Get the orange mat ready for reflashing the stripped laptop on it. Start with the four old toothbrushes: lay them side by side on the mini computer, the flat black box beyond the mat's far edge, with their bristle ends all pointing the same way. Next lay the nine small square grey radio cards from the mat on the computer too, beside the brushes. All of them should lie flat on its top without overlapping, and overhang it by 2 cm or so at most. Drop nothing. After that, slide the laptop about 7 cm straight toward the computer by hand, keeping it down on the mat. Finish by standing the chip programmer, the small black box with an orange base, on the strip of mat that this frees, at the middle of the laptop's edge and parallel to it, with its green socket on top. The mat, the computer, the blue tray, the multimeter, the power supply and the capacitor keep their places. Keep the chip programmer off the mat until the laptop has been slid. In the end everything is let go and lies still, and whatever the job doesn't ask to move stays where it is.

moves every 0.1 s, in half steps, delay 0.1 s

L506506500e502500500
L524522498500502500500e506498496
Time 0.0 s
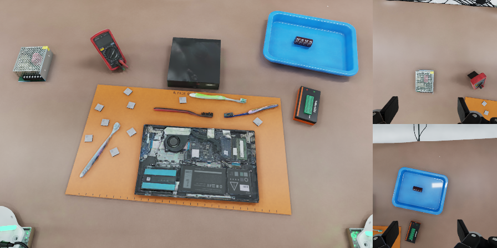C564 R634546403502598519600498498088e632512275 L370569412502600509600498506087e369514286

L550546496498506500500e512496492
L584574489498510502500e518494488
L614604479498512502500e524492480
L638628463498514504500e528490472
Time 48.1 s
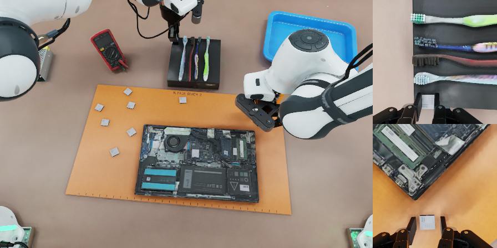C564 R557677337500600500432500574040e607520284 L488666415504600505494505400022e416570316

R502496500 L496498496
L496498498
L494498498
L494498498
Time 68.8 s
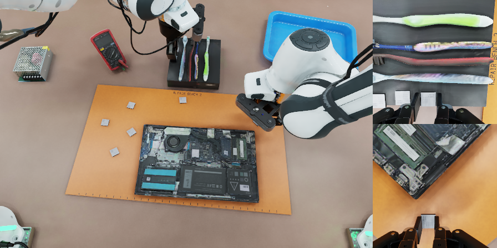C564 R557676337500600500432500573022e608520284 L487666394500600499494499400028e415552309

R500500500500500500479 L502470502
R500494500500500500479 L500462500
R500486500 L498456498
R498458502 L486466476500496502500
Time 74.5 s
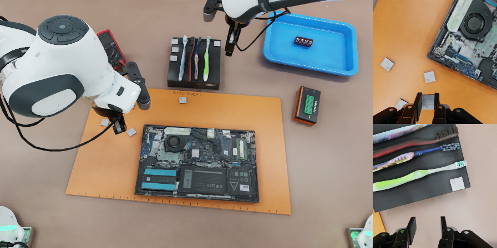C564 R539657389500600498536502593041e597536300 L454655330500600503535503406022e388512271

R609484319502542500500 L601518667492536502490
R599486333504540500500 L605522669492536500490
R589486345504536502500 L607520669492536500490
R569486381504526502500 L609524669492538498490
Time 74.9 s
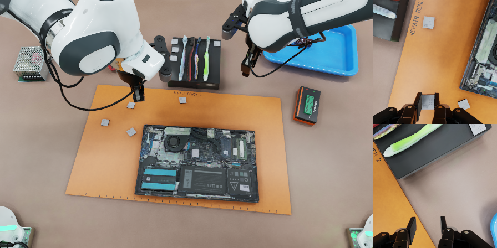C564 R550657370501600498553501584041e603524289 L465656351499600504520504402022e398519281

R549486414504516502500 L611528667490538498490
R532486448504508502500 L605532653490534496490
R520490468 L599536639490532496490
R514492478 L577536601490524494490
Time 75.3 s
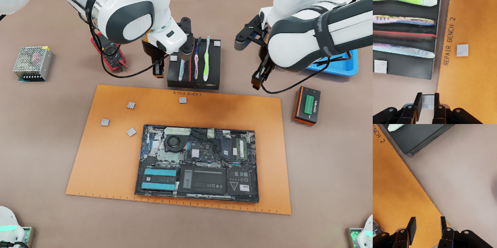C564 R556656359500600498561502579041e608518281 L478660374497600504502504400022e409532295

R510494482 L559532570490516494490
R510494482 L536522538492510494490
R510494482 L524510518492506494490
R510492480 L514500508492504494490
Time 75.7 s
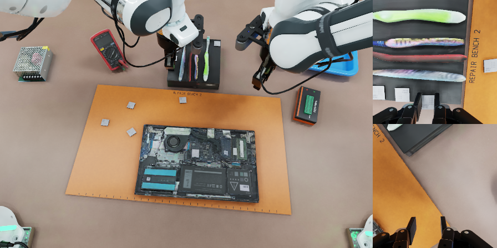C564 R557656359500600498561501579041e608518281 L485666384497600503495503400022e415544303

R508492484 L510496504492504494490
R506492490 L508496502492504494490
R504496498 L508496502492504494490
L508496502492504494490
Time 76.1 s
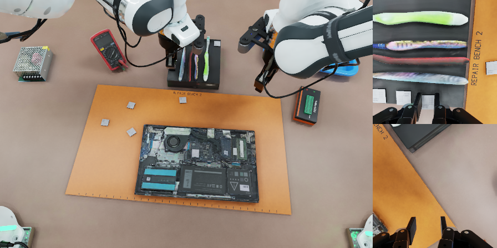C564 R557655356499600499561501579041e610516278 L486666385497600503495503400022e415545304

R500502506 L508496502492504494490
R500504506 L508496502492504494490
R500504506 L508496502492502494490
R500504504 L504496502494502496490
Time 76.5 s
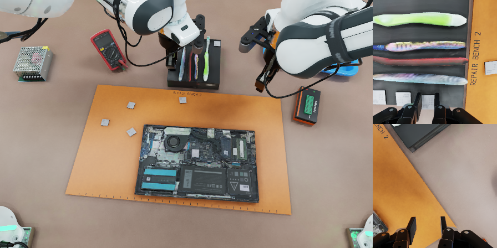C564 R558654356499600499562501579041e610516278 L486666385498600502494502400022e415545304

R500504504 L504498502
R500504504
R498504504 L502500498
R498504504
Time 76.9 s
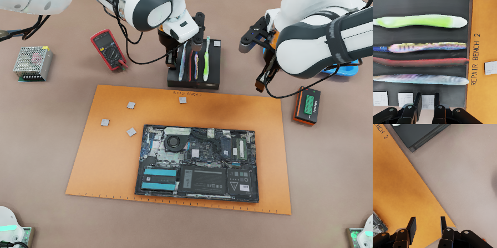C564 R558654356499600500561501579041e610516278 L487666386500600500493500400022e414546305

R498504504
R498504504
R498504504
R498502504
R496500506
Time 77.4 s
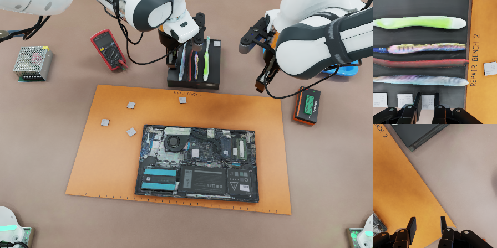C564 R558655356500600500561501579041e610516278 L487666385500600500493499400022e414546305

R498500504
hold
hold
hold
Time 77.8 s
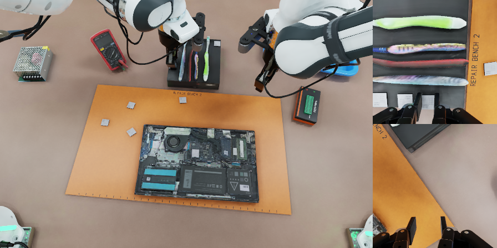C564 R558655357500600500561500579041e610516278 L487666385500600500493499400022e414546305

L498500498500500500514
L498500498500500500507
L498496498500500500507
L498494498
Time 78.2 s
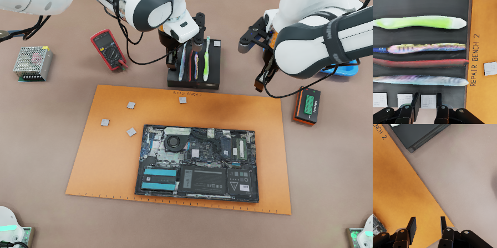C564 R558655357500600500561500579041e610516279 L487666385500600500493499400028e414546305

L498480498
L498468498
L498454498
L498444498
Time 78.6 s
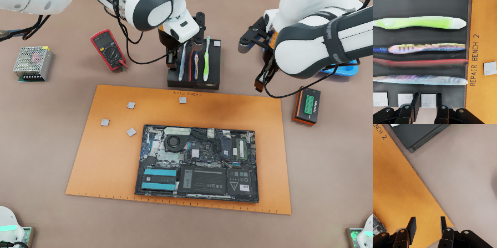C564 R558655357500600500561500579041e610516279 L487665385500600499493499400028e414545305

L484450484500502500500
L468462468500504500500
L438476438500510500511
L409486411500514500511
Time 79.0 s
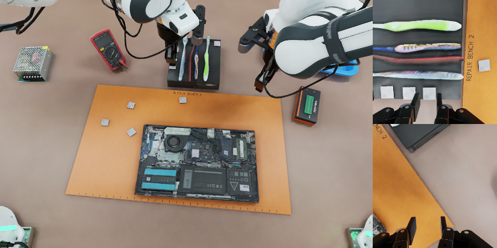C564 R558655357500600500561500579041e610516279 L486659384499600499492499400029e412542303

L387488393502516498510
L373484381502518498500
L367502373502518498500
L367520371502520498500
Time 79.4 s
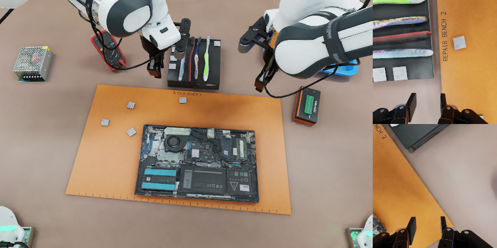C564 R558655357500600500561500579041e610516279 L473660372499600499484498401040e406531297

L379540379504518498500
L391552389504518498500
L421550419504514498500
L448544444504512498500
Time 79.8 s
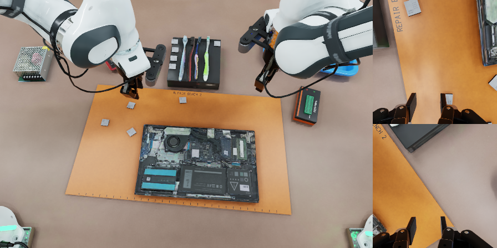C564 R558655357500600500561500579041e610516279 L457668356499600498477498403040e399523291

L472530472504508498500
L488520488504506498500
L496516496504506498500
L500516500504506498500
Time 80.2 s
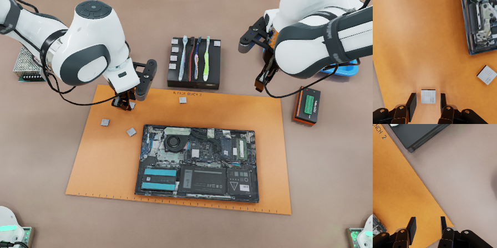C564 R558655357500600500561500579041e610516279 L452673351499600498475498403040e399523290

L502516500504506498500
L502514500504506498500
L502510500504504498500
L502506500504504498500
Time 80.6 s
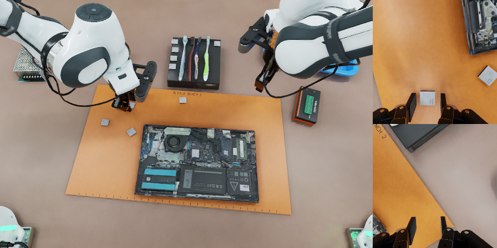C564 R558655357500600500561500579041e610516279 L452675351499600498475498403040e399523291

L502504502504504498500
L502504500504504498500
L500504500
L498504500
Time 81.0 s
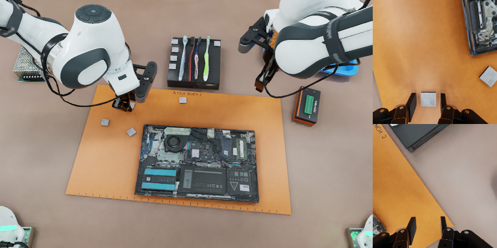C564 R558655357500600500561500579041e610516279 L452675351500600499474499404040e399523291

hold
hold
hold
hold
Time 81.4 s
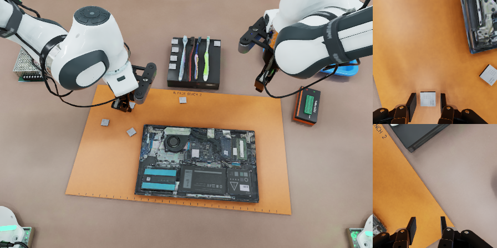C564 R558655357500600500561501579041e610516279 L452676351500600500473500404040e398523292

hold
L500500500500498500460
L500500500500498500460
L500500500500500500462
L500500500500500500478
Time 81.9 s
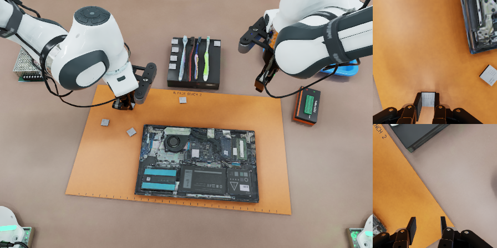C564 R558655357500600500561501579041e610516279 L452676351500600500473500404022e398523291

L500500500500500500478
L500500500500500500478
L500494500
L500486500
L502458500
L502428500
L518400514500496502490
L532380524500492502490
L568396549500486502490
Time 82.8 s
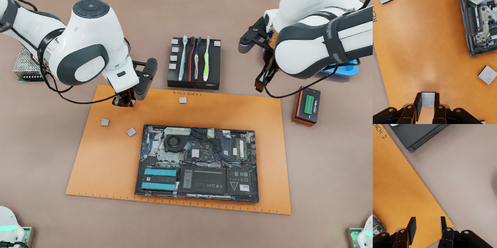C564 R558655357500600500561501579041e610516279 L453670353500600500474500404022e397522290

L597422567498482502490
L623466583498480502490
L641504593496478502490
L641536593496480502490
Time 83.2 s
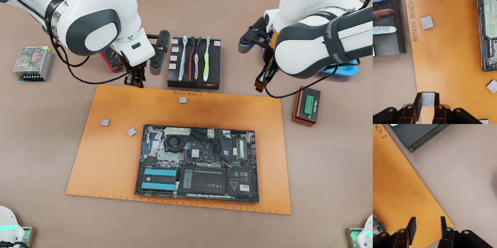C564 R558655357500600500561501579041e610516279 L467656363501600502484502401022e399524290

L635554591496482502490
L601552569496486504490
L570542549496492504490
L540526530
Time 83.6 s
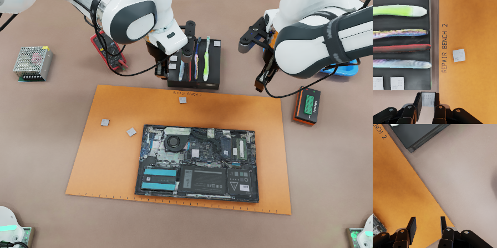C564 R558655357500600500561501579041e610516278 L483664374501600501493501400022e408534299

L522510516
L512500506
L508496502
L508494500
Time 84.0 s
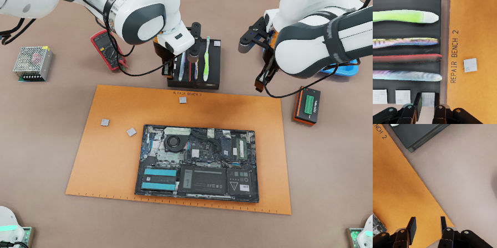C564 R558655357500600500561501579041e610516278 L485666376501600500493500400022e411539302

L508496500
L508496498
L508496498
L508496498
L508496498
L508496500
L508496500
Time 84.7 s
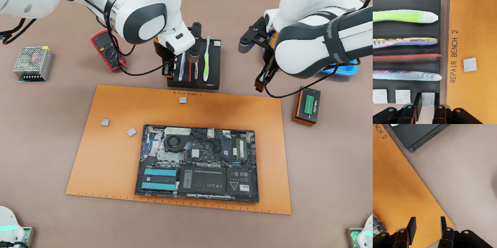C564 R558655357500600500561501579041e610516278 L485666376499600500493500400022e412539301

L506500500
hold
hold
hold
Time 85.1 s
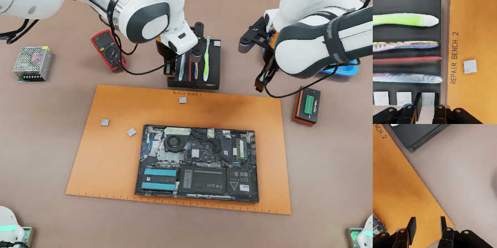C564 R558655357500600500561501579041e610516278 L486666376499600500493500400022e413540301

hold
hold
R492500500500502500500 L500498500500500498514
R484500500500506500500 L500498500500500498507
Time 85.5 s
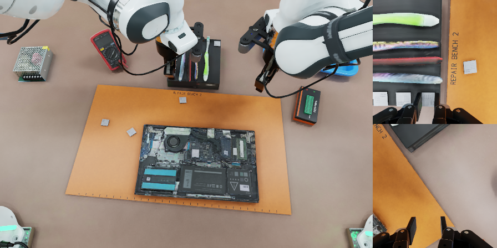C564 R558655357500600500561501579041e610516278 L486666376499600500494500400022e413540301

R484500500500506500500 L500494500500502500507
R486500502 L498492500
R488498504 L498478500
R490498506 L498466500
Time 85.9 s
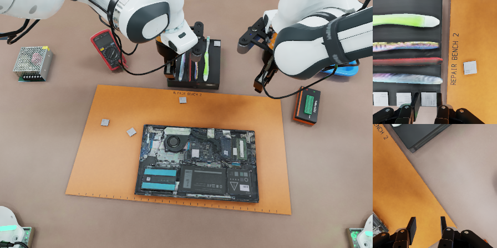C564 R557655356500600499562501578041e610516278 L486666376500600500494500400029e413540301

R490498506 L496456498
R492500504 L492448494
R494502502 L474452478
R496504502 L456462464
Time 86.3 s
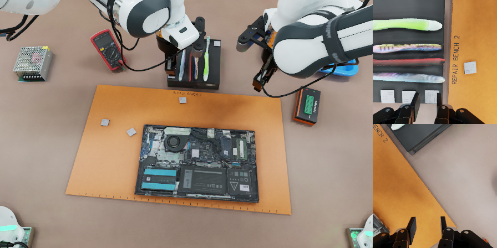C564 R556654357499600500563501577041e609517278 L487661377500600500494500400029e412538300

R458506502500514500500 L417474435500504500511
R422506503500530500500 L383482409500504500511
R376508503498546500500 L357486389500506498510
R344512503498556498500 L341484377500506498500
